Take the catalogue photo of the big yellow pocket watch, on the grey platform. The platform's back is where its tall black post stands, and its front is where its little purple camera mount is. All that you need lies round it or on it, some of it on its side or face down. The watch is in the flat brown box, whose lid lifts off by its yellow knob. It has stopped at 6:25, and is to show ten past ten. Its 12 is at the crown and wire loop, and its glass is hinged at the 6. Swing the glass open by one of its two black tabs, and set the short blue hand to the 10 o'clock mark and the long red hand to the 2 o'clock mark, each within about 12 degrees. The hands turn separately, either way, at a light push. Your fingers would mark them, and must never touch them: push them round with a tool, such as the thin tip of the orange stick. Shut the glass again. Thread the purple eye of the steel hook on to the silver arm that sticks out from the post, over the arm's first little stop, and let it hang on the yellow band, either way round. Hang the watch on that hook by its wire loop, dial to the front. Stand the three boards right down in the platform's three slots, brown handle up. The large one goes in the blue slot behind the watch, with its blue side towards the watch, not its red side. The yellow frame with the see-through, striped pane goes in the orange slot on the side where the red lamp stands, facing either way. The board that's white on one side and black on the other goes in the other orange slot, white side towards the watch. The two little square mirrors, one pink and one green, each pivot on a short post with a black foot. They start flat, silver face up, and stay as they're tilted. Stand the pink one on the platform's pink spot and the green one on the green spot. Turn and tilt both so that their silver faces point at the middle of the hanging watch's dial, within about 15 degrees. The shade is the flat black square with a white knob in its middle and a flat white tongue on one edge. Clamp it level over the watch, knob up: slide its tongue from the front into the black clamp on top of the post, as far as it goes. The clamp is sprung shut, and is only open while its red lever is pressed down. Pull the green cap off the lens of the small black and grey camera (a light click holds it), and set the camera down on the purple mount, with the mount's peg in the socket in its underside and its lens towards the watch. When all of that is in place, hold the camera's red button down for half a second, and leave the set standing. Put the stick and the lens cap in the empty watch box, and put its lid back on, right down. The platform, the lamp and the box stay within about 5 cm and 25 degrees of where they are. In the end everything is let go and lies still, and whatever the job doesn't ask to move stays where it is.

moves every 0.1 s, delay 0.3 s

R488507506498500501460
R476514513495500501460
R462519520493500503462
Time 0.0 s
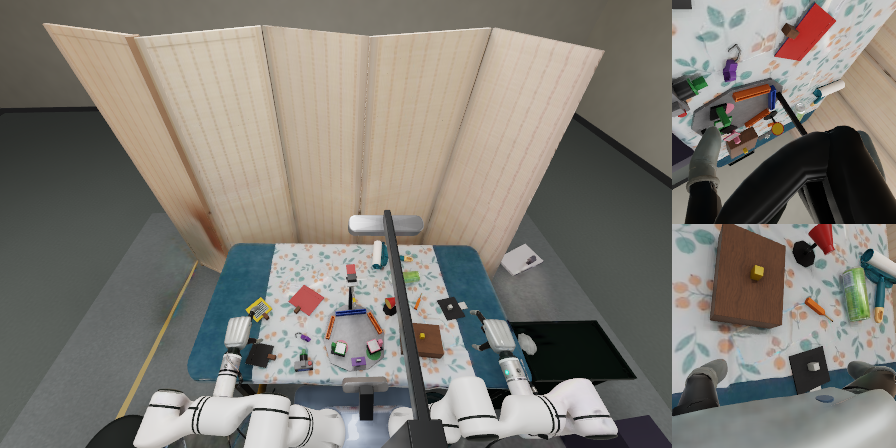C546 R624754355462579548504449586103e636685279 L422754361569555548483448584102e396689280

R457521523493500504477
R453523524492500505494
R454524524492501505500
R452523523492500505500
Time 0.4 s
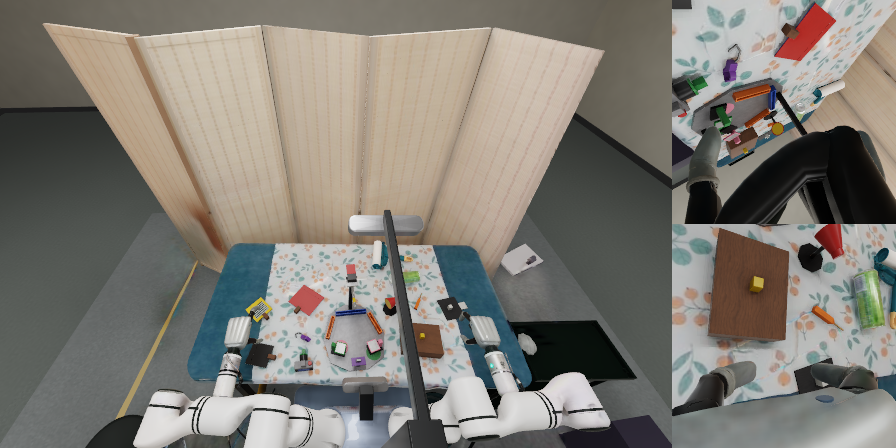C546 R614761360462582542504456590043e636688283 L422754361569555548483448584102e396689280

R453523523492500505500
R454522523493500505500
R455522522493500504500
R463518518494500503500
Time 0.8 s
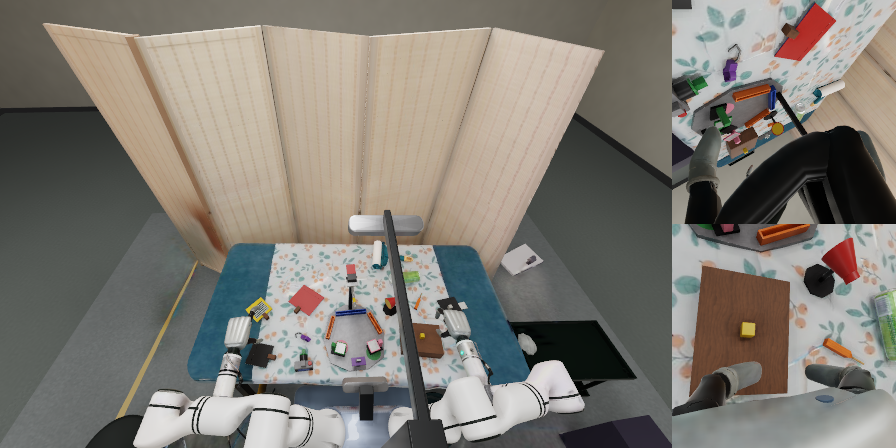C546 R595771369459585532507467594037e633696292 L422754361569555548483448584102e396689280

R470514515495500503500
R485508509497500502500
R494502503
hold
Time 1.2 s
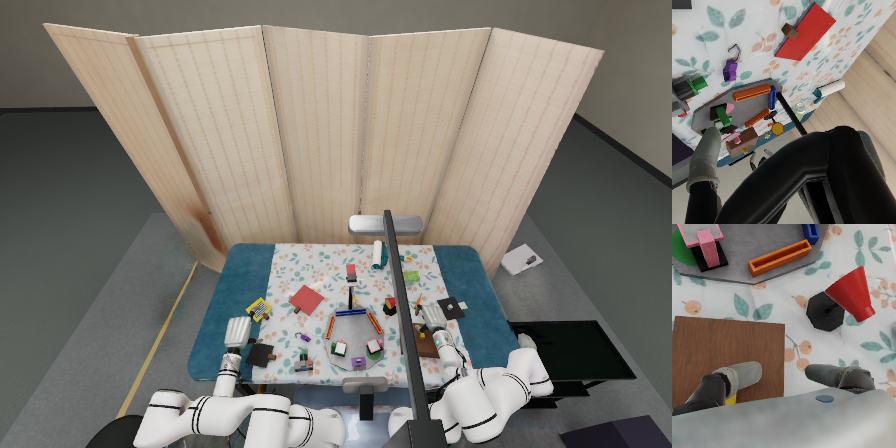C546 R579779377456587524508477597037e627705303 L422754361569555548483448584102e396689280

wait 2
R509496491498501500500
R517493481496501501500
R525497472492501502500
R527500468489501502500
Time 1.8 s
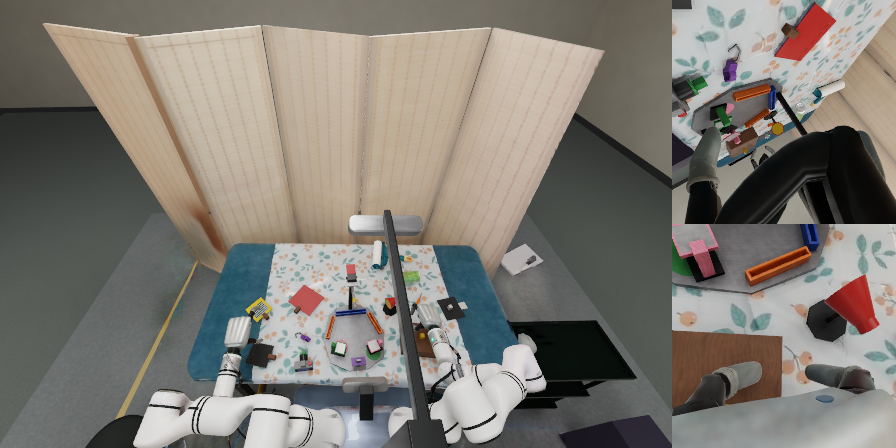C546 R577780377455586522508479597037e626705304 L422754361569555548483448584102e396689280

R523504472488501503500
R517509478489501503500
R509506488494500501500
R503502496
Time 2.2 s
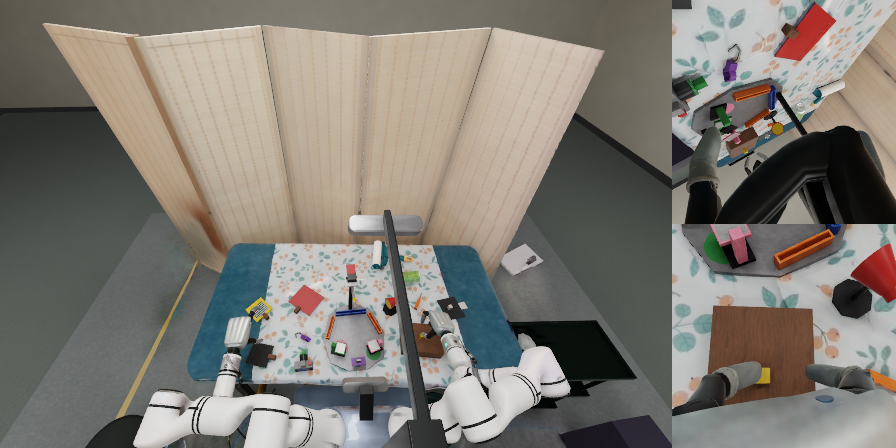C546 R586779367452587512510491599037e631695300 L422754361569555548483448584102e396689280

hold
hold
hold
R496506500
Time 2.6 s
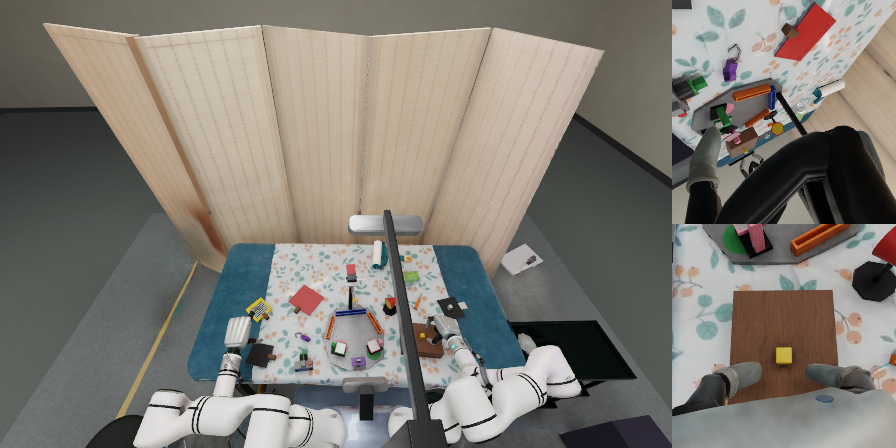C546 R589781363451587506511499599037e633690298 L422754361569555548483448584102e396689280

R493511500
R492512500500499501500
R494510501
R497507500
R497506500
R497506501
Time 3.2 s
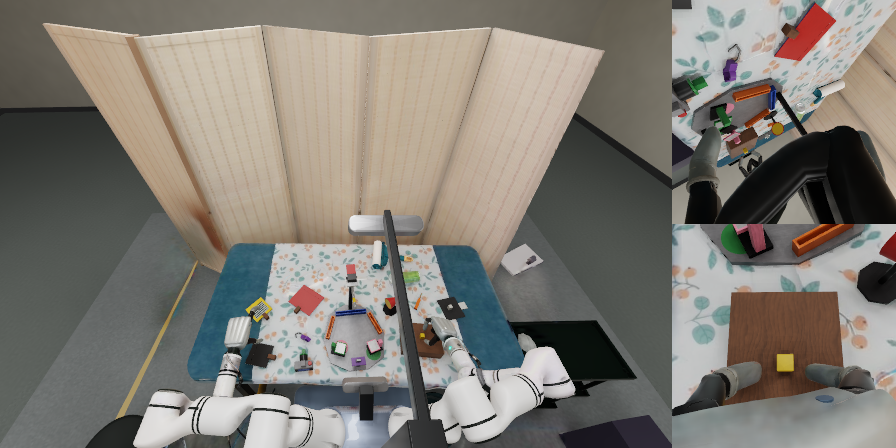C546 R587785363450586506510499599037e632694299 L422754361569555548483448584102e396689280

R496506501
R496505501
R497505500
R499504500
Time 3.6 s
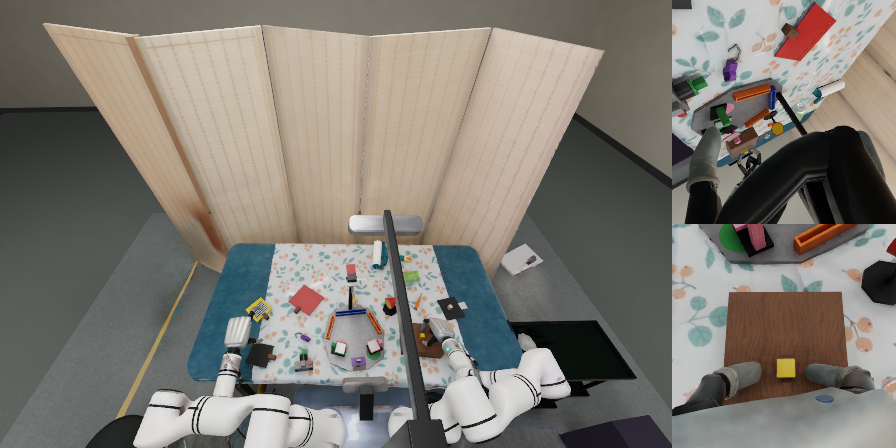C546 R586788363450586506510499599037e631696299 L422754361569555548483448584102e396689280

hold
hold
hold
hold
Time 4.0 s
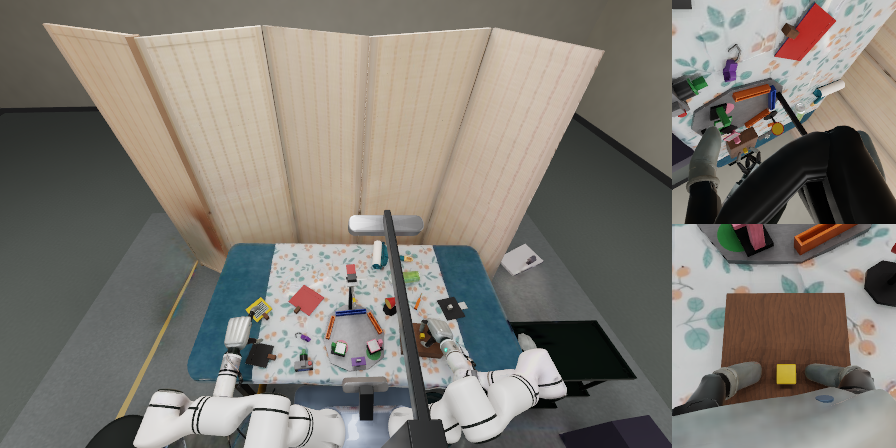C546 R585789363450586506510499599037e630698300 L422754361569555548483448584102e396689280

R500500501499500500463
R500500501499500499463
R500499500500500499491
R500499500500500500490
R500491500500500500490
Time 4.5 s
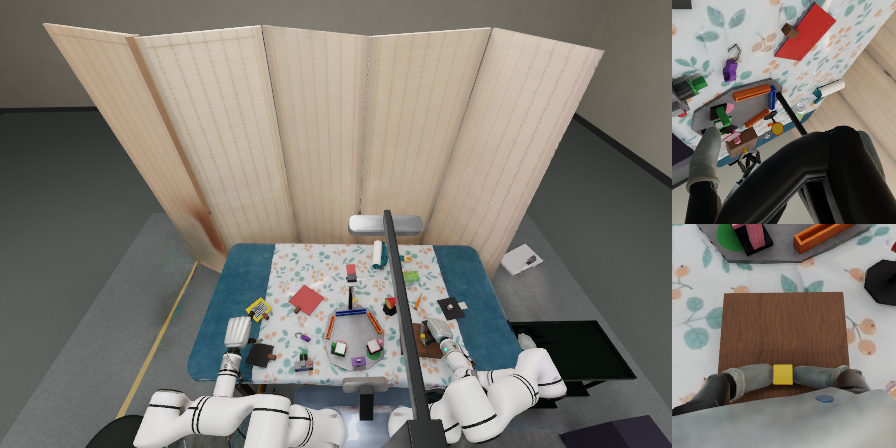C546 R585789363450587505510500599014e630698300 L422754361569555548483448584102e396689280

R500482500
R501478501
R503477502
R509476500
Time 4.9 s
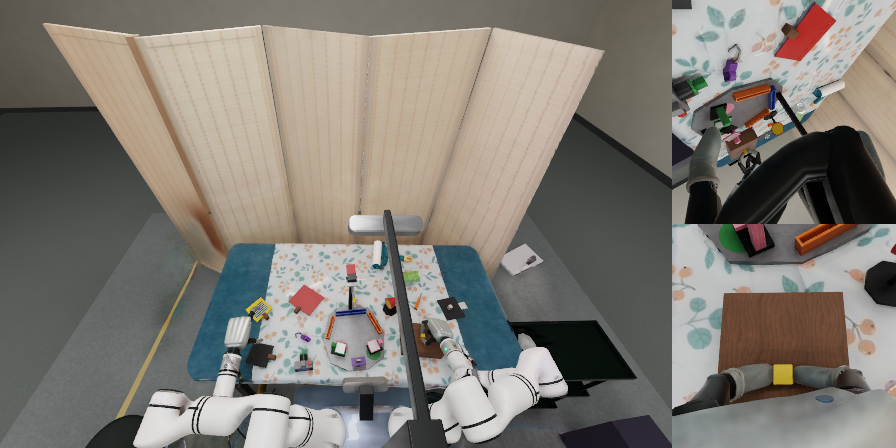C546 R585787363450587505510500600015e631696300 L422754361569555548483448584102e396689280

R514474499
R530480495
R543485492
R556496489
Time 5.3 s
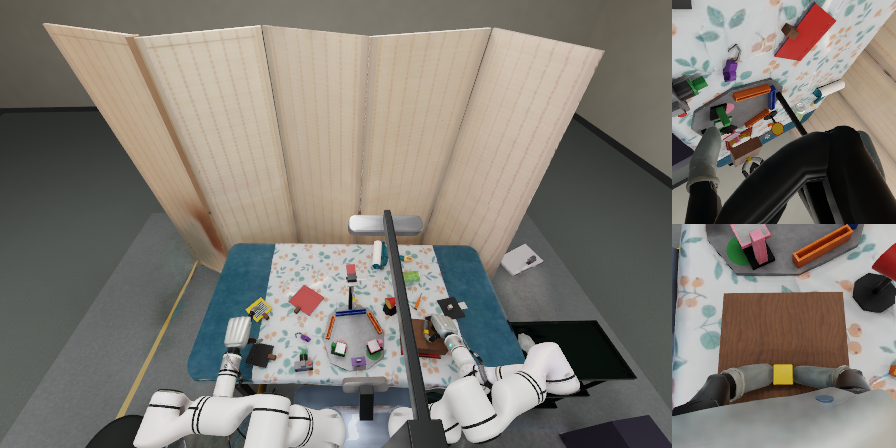C546 R587778363450587505510500599015e633687299 L422754361569555548483448584102e396689280

R558503490
R558509489
R557510489
R553515490
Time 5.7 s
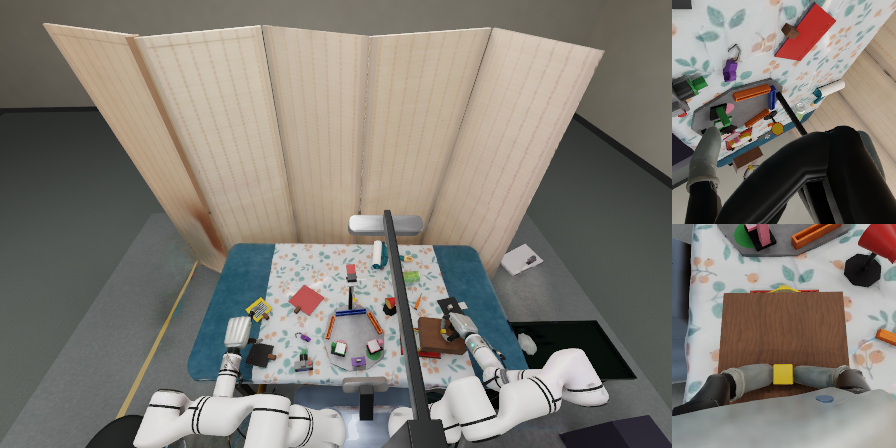C546 R604773360448585506511500599015e635676291 L422754361569555548483448584102e396689280

R550520490
R538523493
R529524495
R515521498
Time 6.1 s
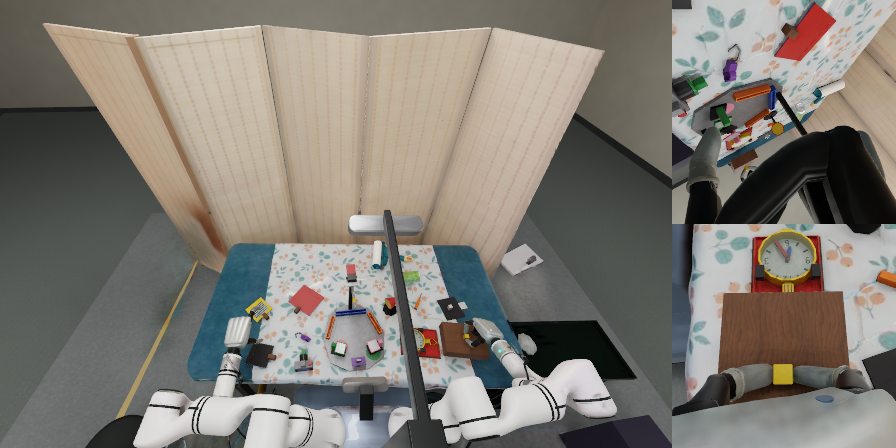C546 R627778357449586506511500599015e636678286 L422754361569555548483448584102e396689280

R508517500
R502512502
R501510502
R499504502
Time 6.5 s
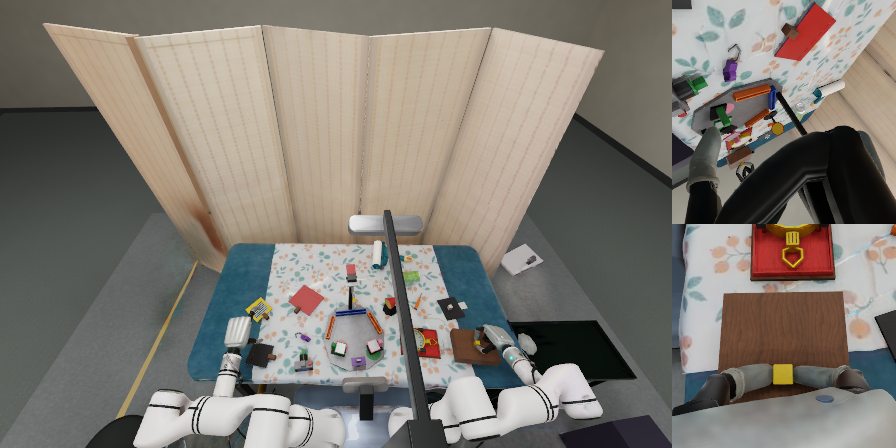C546 R638787355451587505511500599015e636687287 L422754361569555548483448584102e396689280

R499500502
R499499502
R499499502
R499499502
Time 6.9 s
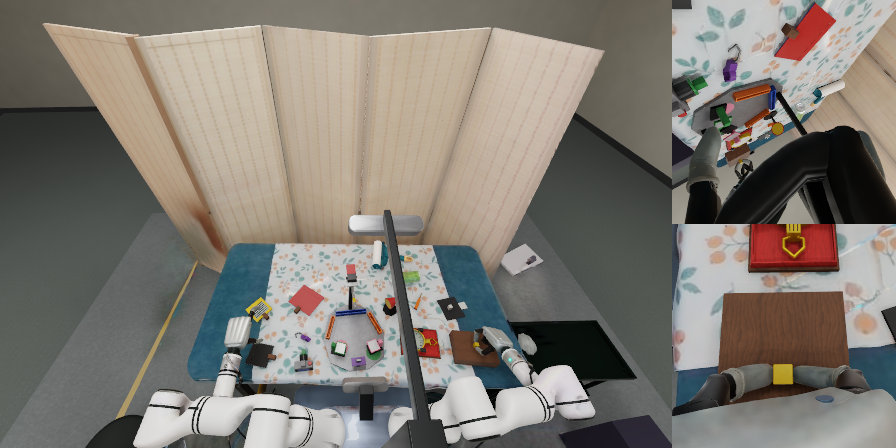C546 R638791355451587505510500599015e635692287 L422754361569555548483448584102e396689280

R500499502
R500499502
hold
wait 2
R500500500500500501527
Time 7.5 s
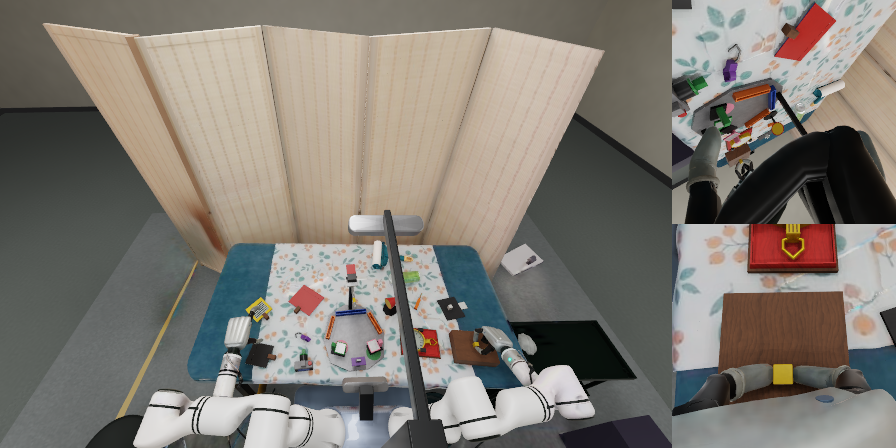C546 R638791355451587505510500600015e635692287 L422754361569555548483448584102e396689280

R500500500500500501527
R500500500500500500516
R499501499500500500505
hold
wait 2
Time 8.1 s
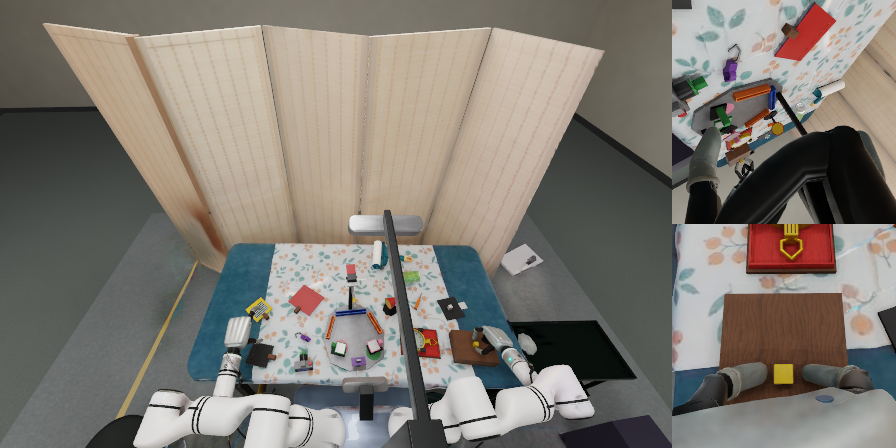C546 R638790355450587506510499599030e635692287 L422754361569555548483448584102e396689280

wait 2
R504492500
R509484499
R506478501500498501500
R500476502500497502500
R486484507499496504500
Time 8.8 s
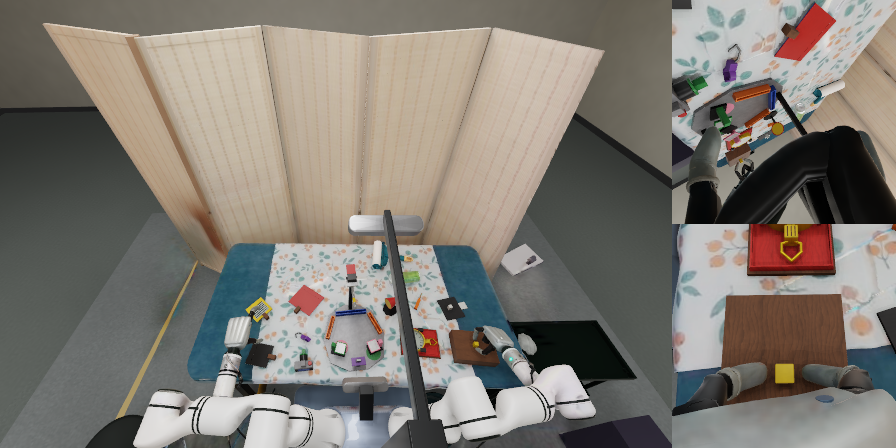C546 R639789355449586506511500599031e635690288 L422754361569555548483448584102e396689280

R476493511499496505500
R475498510499497505500
R482498507499498504500
R491498504
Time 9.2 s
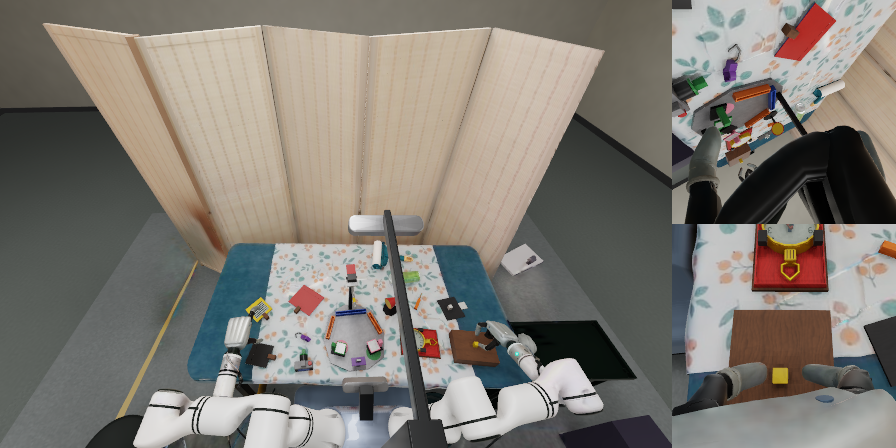C546 R637781357445583504507501600031e635684289 L422754361569555548483448584102e396689280

R497499502
hold
hold
R479503509498499504493
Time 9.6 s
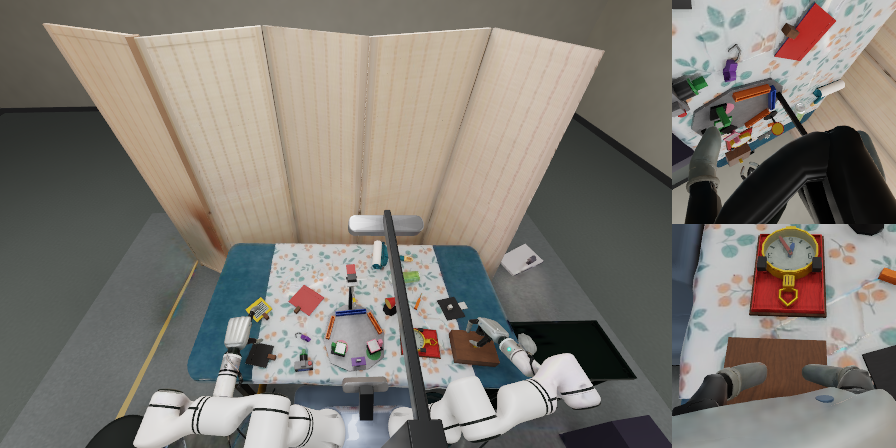C546 R630781359441581501505502600031e635683291 L422754361569555548483448584102e396689280

R458505519496498507493
R447506525496497510500
R448507525496497511500
R450513523496497510500
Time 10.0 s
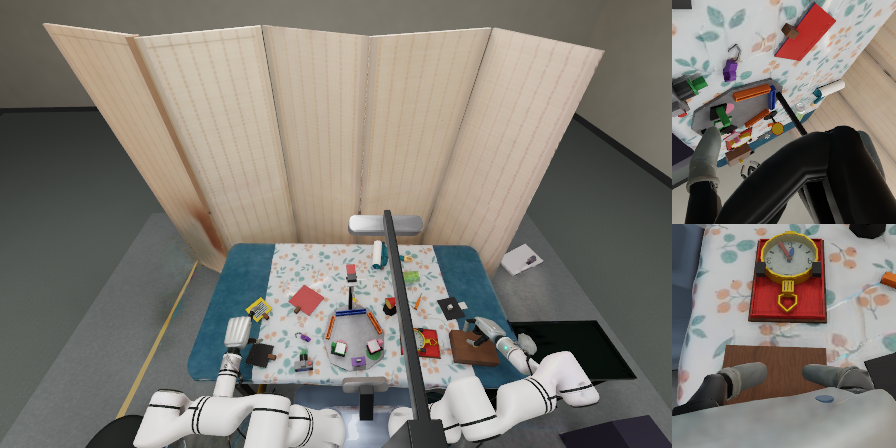C546 R625782361439579499504505600031e634683293 L422754361569555548483448584102e396689280

R452517523496496510500
R464521518497496508500
R475522512499495505500
R488514505500498502500
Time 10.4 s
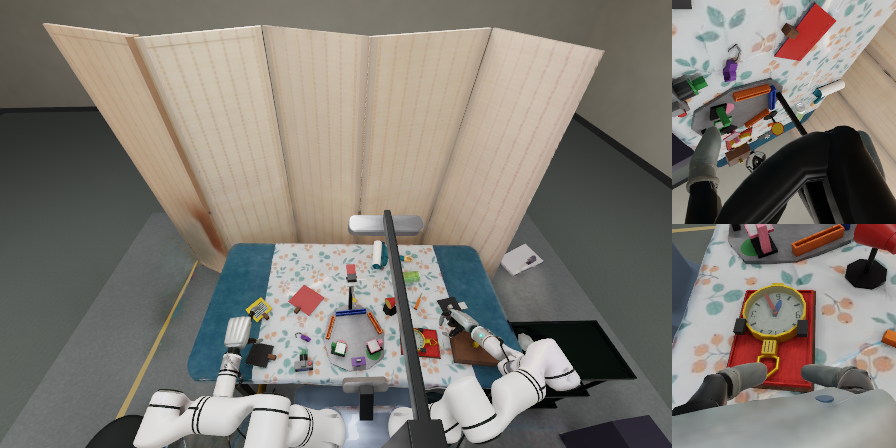C546 R604785370427568492499511599030e631688302 L422754361569555548483448584102e396689280

R496504501
hold
hold
hold
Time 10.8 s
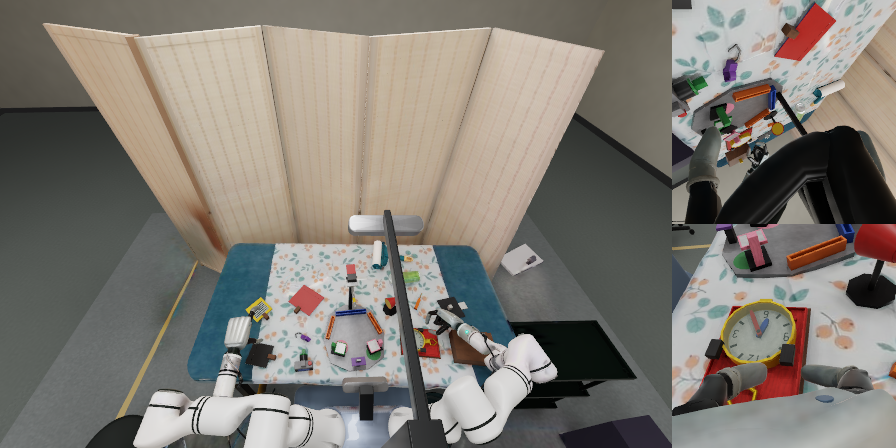C546 R595792374424563487494513599030e627696308 L422754361569555548483448584102e396689280

hold
R495505500
R490508500
R488509498499500502500
R491507499
R493506499
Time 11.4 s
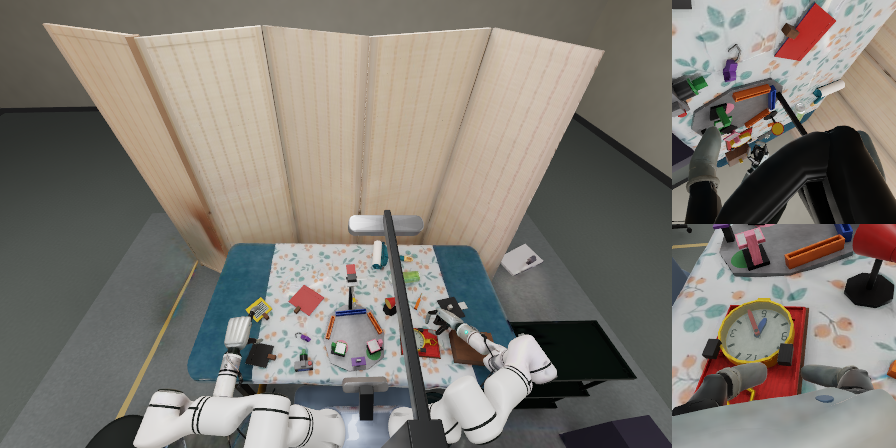C546 R594793374424564488494512599030e627697308 L422754361569555548483448584102e396689280

R494505500
R495503500
R496504499
R495504499
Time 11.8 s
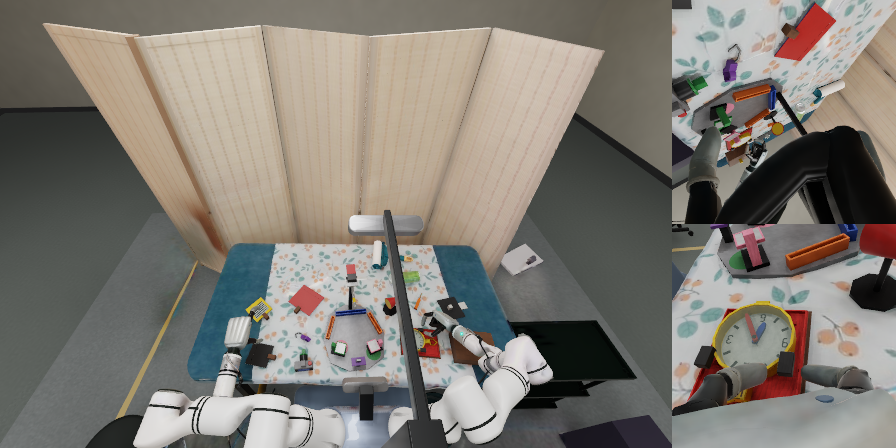C546 R590796374423563487494513599030e626699308 L422754361569555548483448584102e396689280

R494505499
R496502499
R498501499
hold
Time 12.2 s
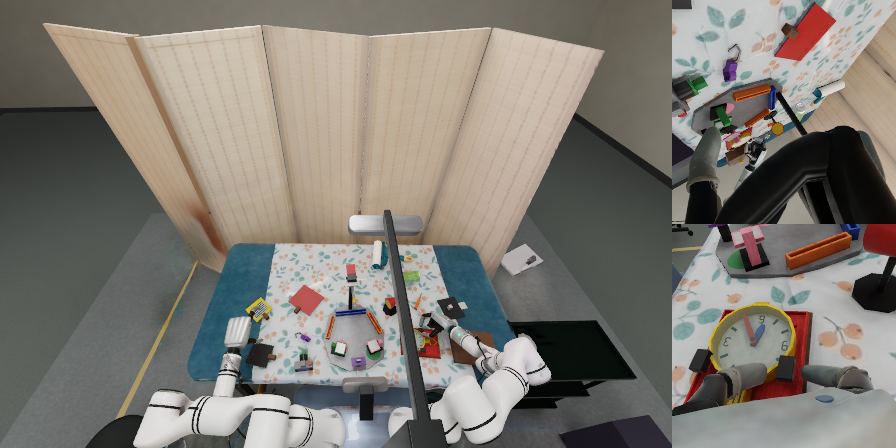C546 R589797374423563487494513599030e626700308 L422754361569555548483448584102e396689280

hold
R500501499500499500474
R500501499500499500474
R499501500500500499493
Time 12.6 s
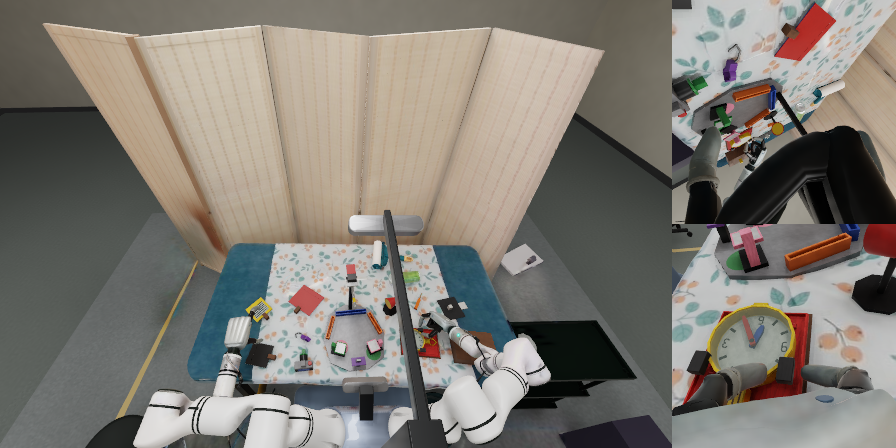C546 R588797374423563487494513599030e626701308 L422754361569555548483448584102e396689280

R499500500500500500493
R501500499500500500493
R501500500
hold
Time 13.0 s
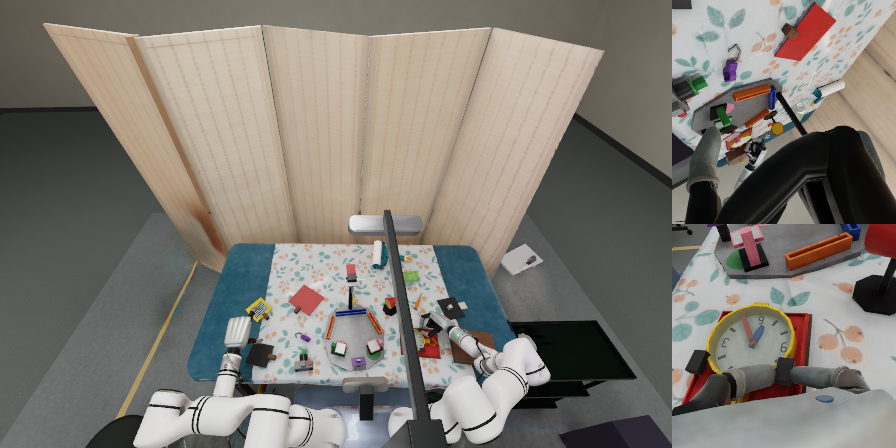C546 R588797373423563487494513599012e626701308 L422754361569555548483448584102e396689280

R499498500499500495493
R499495500498500490493
R499493499497501489492
R499493498498501489492
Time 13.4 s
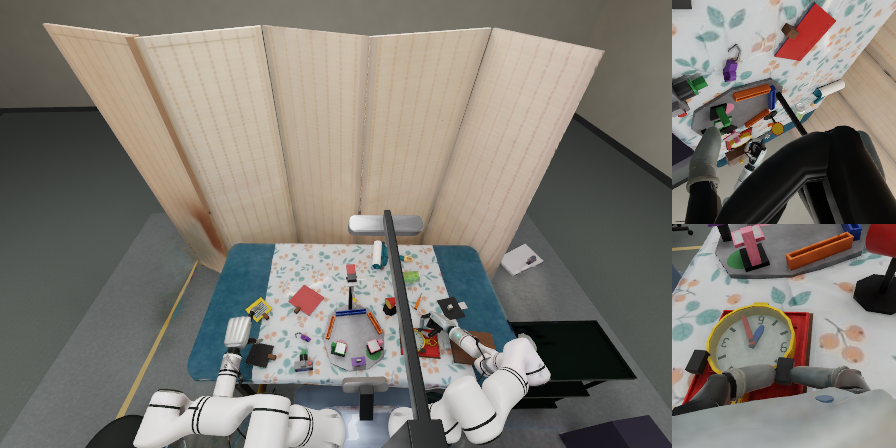C546 R588797373425564487494513599012e626700307 L422754361569555548483448584102e396689280

R498493498498502491492
R498493499497502492492
R498495500497501494492
R498495500498501494492
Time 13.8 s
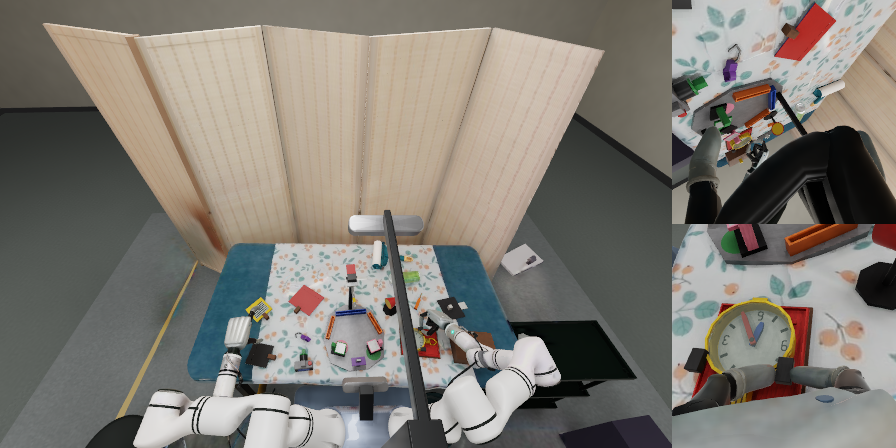C546 R588795373438577486495514599012e628694306 L422754361569555548483448584102e396689280

R497493500499500492492
R497493500499500491492
R497493500499501492492
R497494500499501492492
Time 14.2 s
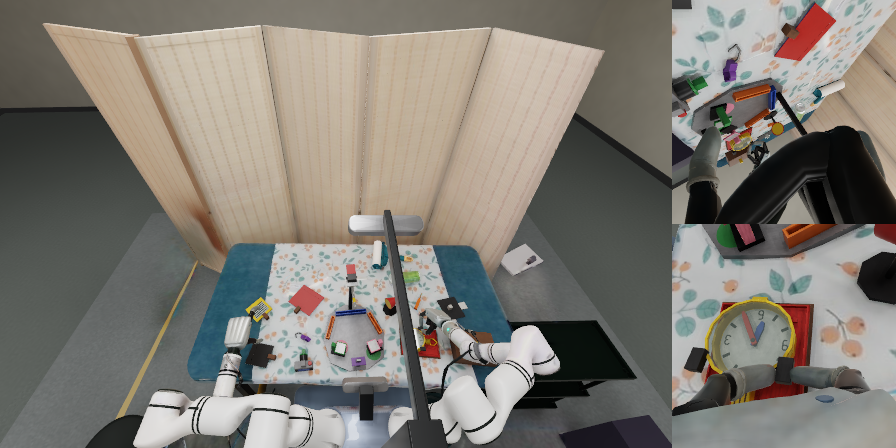C546 R587793373447583484498517599012e626688312 L422754361569555548483448584102e396689280

R497494500499500492492
R497493501499500492492
R497493500498500491492
R497495500499500494492
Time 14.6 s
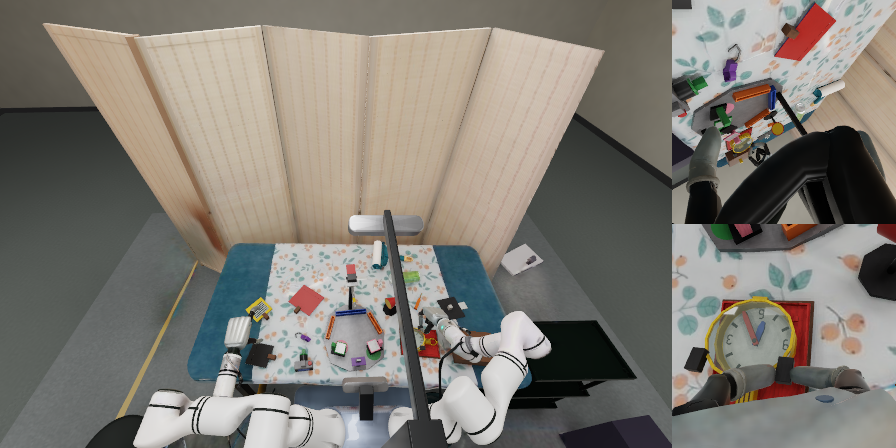C546 R586790373458589484500518598012e621682319 L422754361569555548483448584102e396689280

R497496500499501495492
R497495500499501493492
R494494501499500492492
R495494501499500491492
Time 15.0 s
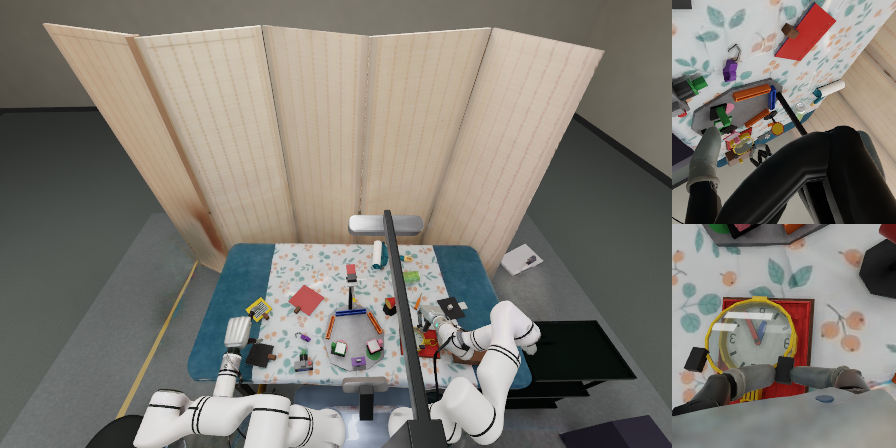C546 R585788373468593482502519598012e615678325 L422754361569555548483448584102e396689280

R496495501500500494492
R496496501500500495492
R496496500499500492492
R494494500499500491492
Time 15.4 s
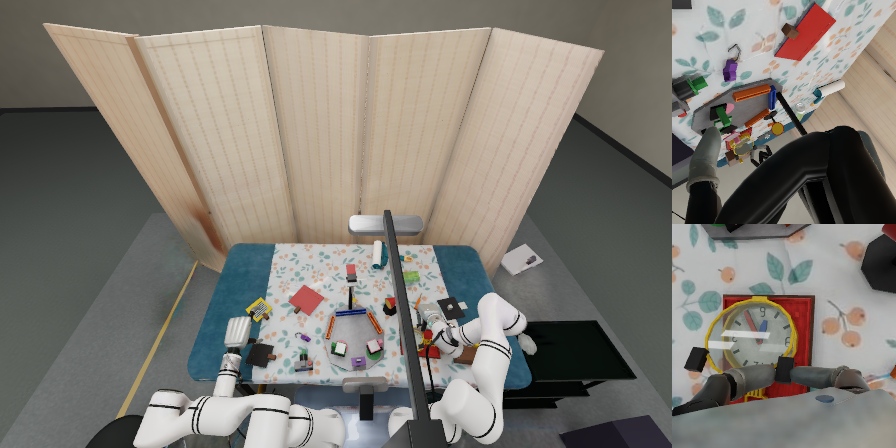C546 R584786374478596482505520598012e608676331 L422754361569555548483448584102e396689280

R495494500499500491492
R496497500499500495492
R496497500499500495492
R496496500499500492492
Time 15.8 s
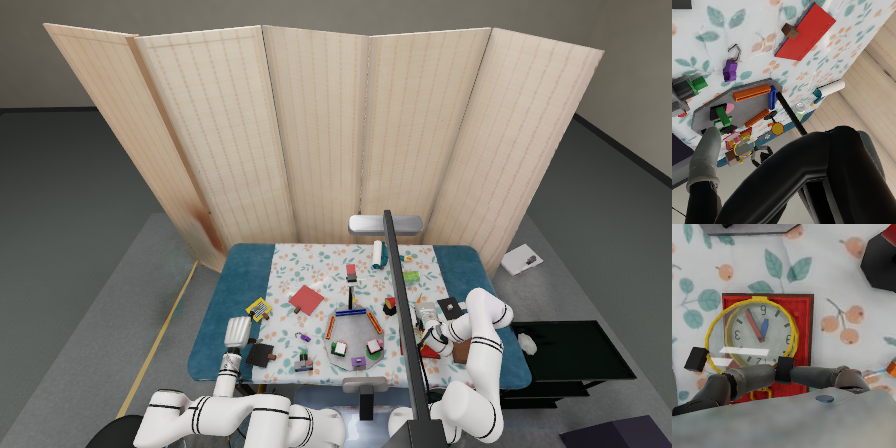C546 R582784374489598481507520598012e601675335 L422754361569555548483448584102e396689280

R494495501499500491492
R494495501499500491492
R496497501499500495492
R496497501499500495492
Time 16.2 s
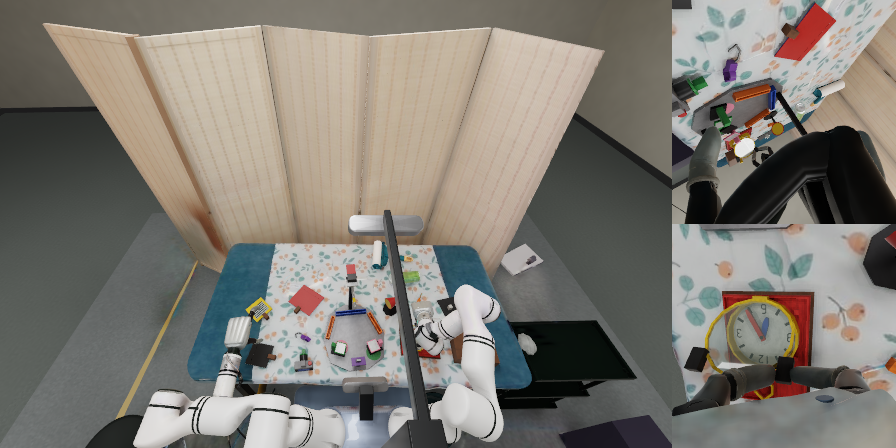C546 R581783374499598480509520597012e593674338 L422754361569555548483448584102e396689280

R495496501499501492492
R493496501499500491492
R493496501499500491492
R496497501500500495492
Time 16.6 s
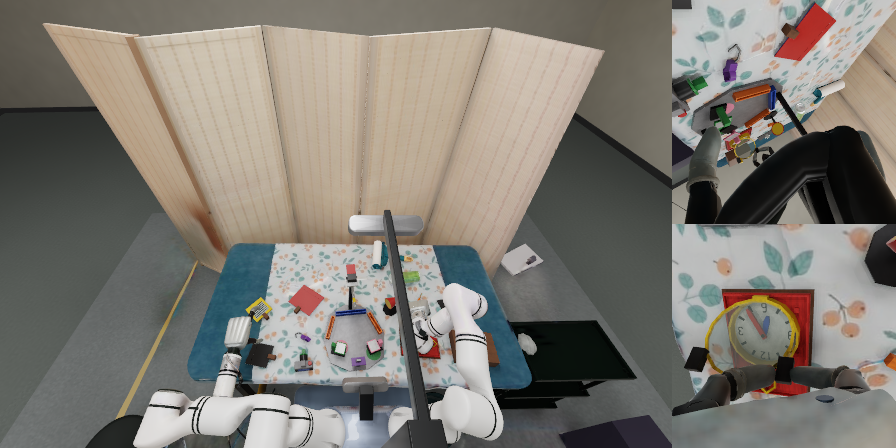C546 R579781374509597478511521597012e586674340 L422754361569555548483448584102e396689280

R496497501500500495492
R495497501499500492492
R492497501499500491492
R493497501500501491492
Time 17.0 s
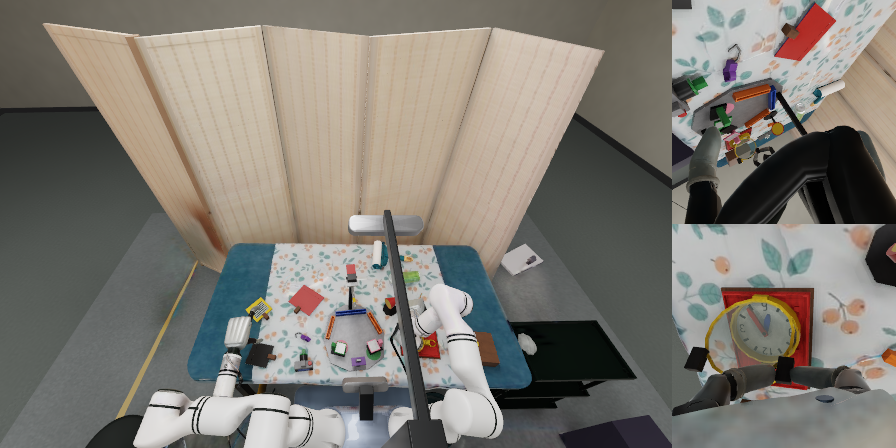C546 R577780374519595477513520597012e577675341 L422754361569555548483448584102e396689280

R495497501500501494492
R495497501499500495492
R495497501499500493492
R493498501500500491492
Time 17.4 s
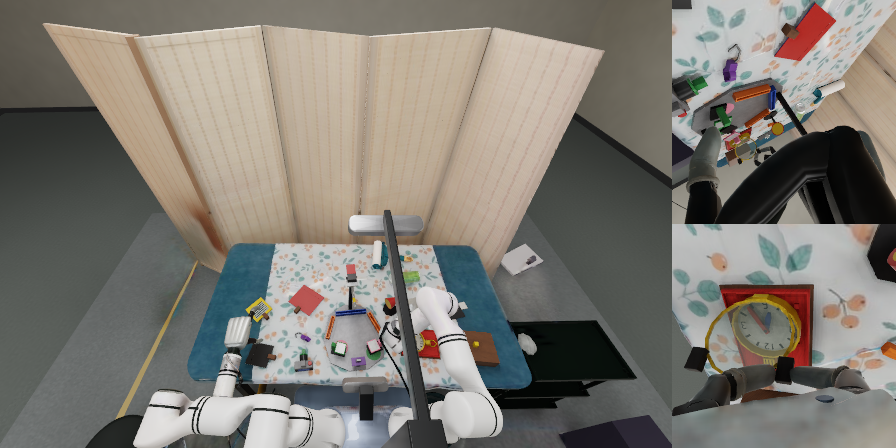C546 R575779374530592476516520597012e568678341 L422754361569555548483448584102e396689280

R493498501499500491492
R495498501499500494492
R495498501500501495492
R495498500500501492492
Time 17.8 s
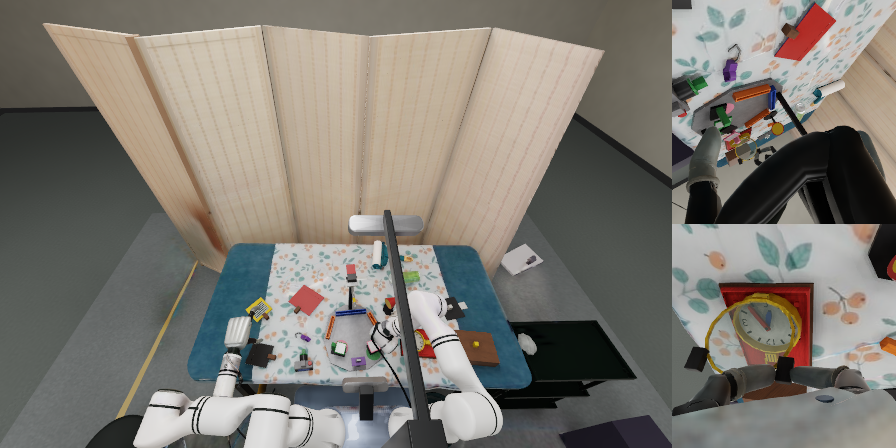C546 R573778374541588475517519597012e561681341 L422754361569555548483448584102e396689280

R493498501499500491492
R493498501499500491492
R496499500500500495492
R496499500500500495492
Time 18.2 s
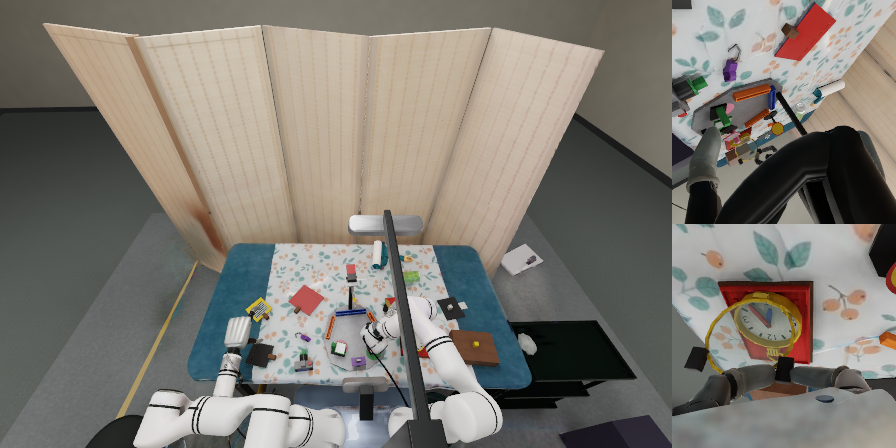C546 R571778375549583474520518596012e555684339 L422754361569555548483448584102e396689280

R495498501499501492492
R493499501500501491492
R493499501500500491492
R495499500500500494492
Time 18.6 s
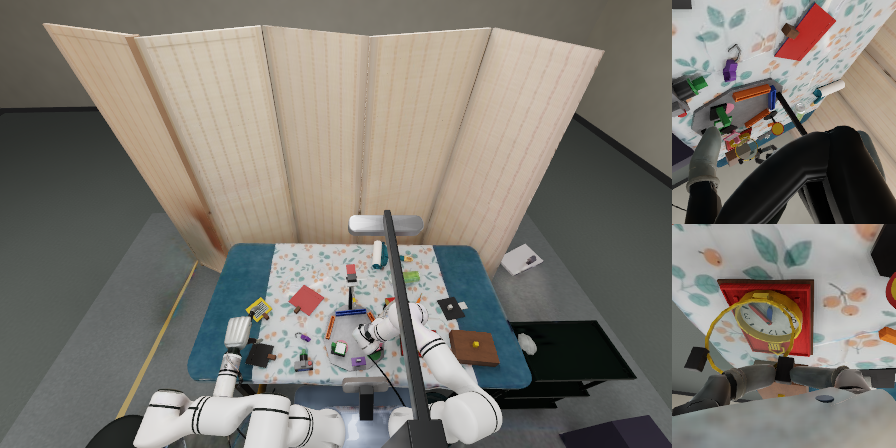C546 R569778375557578474521517596012e549689337 L422754361569555548483448584102e396689280

hold
hold
hold
hold
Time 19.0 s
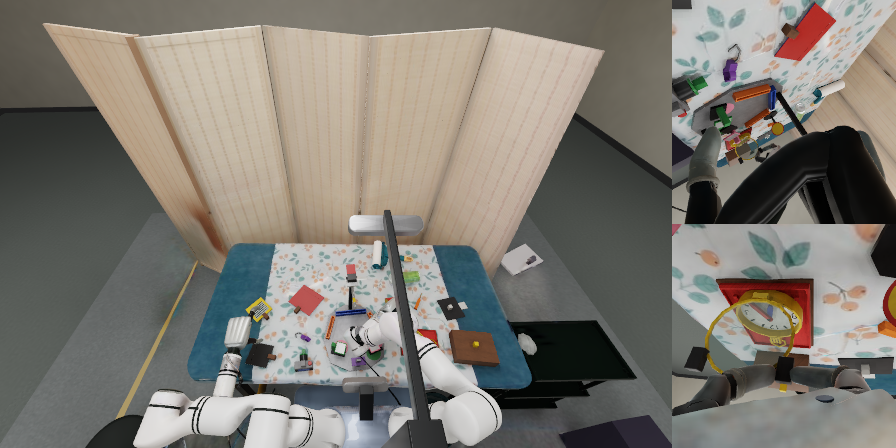C546 R567778375564572473523515596012e544694334 L422754361569555548483448584102e396689280

R501499500500500500526
R501499500500500500526
R500500500500500500516
R500501499500500500505
hold
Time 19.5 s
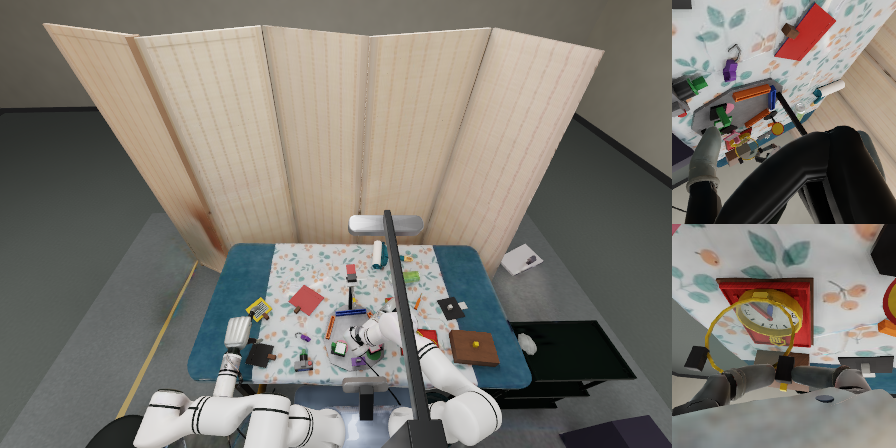C546 R567777375565572473523515596020e543694334 L422754361569555548483448584102e396689280

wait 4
R494493503
R489487506
R491480513501495503500
R497477517501491505500
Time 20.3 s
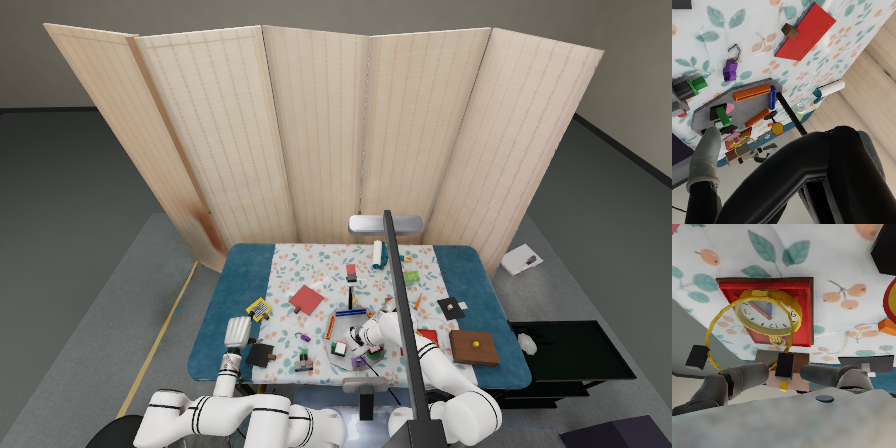C546 R566777375565571473523515596028e544693334 L422754361569555548483448584102e396689280

R510477523502485507500
R522481525503480509500
R530488524501477509500
R530495524501476509500
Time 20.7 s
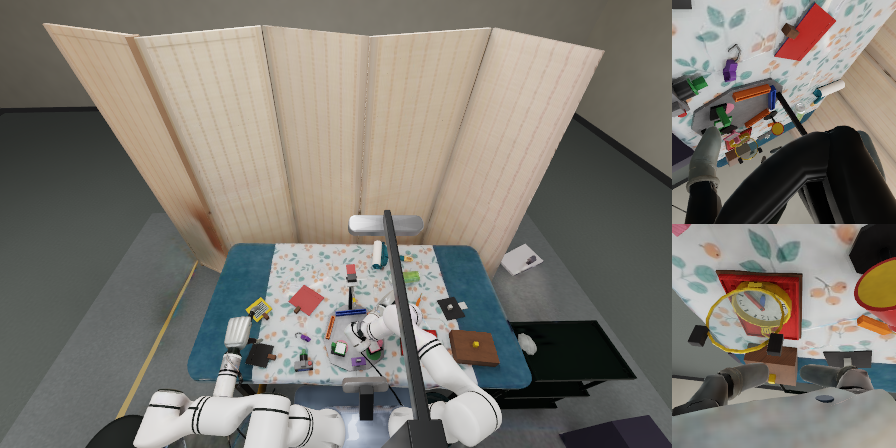C546 R564769381563575481512515598028e548684336 L422754361569555548483448584102e396689280

R529509520500476509500
R528520516500477508500
R526530511499480507500
R524534511499482506500
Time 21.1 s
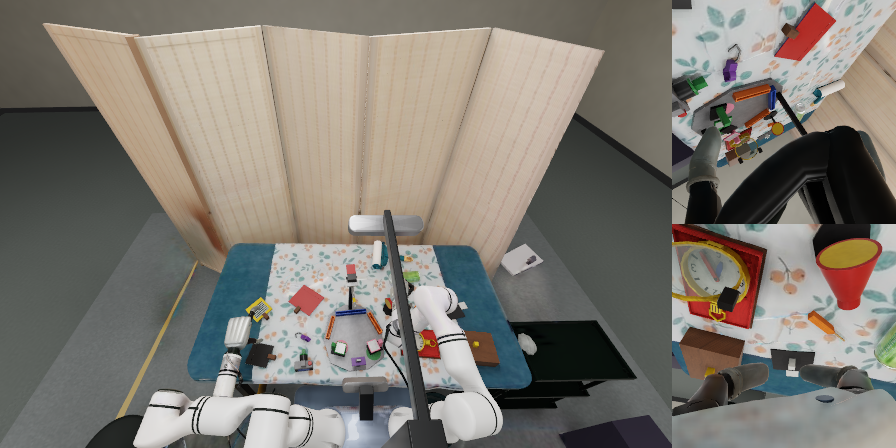C546 R573766392553585504477510597028e569673340 L422754361569555548483448584102e396689280

R521535510499483504500
R520534509499484503500
R516532507499485503500
R516529507499486503500
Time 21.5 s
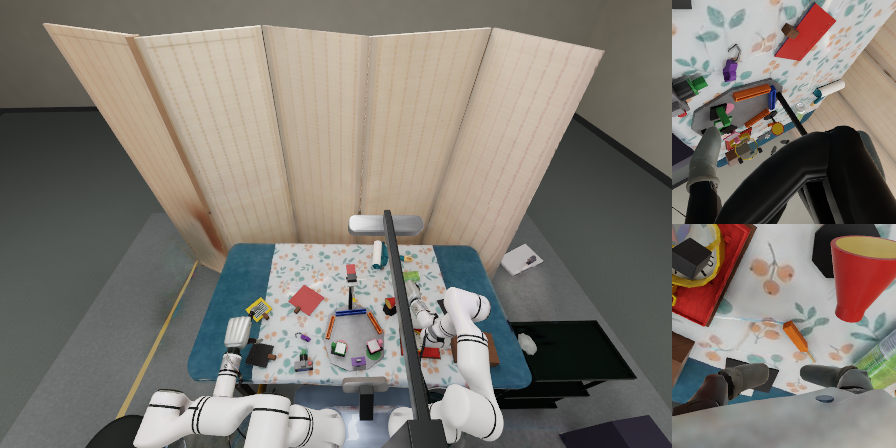C546 R581778398539590517449506586028e591679339 L422754361569555548483448584102e396689280

R514527506499488502500
R514525506500489501500
R507515503500493500500
R504505500501497498500
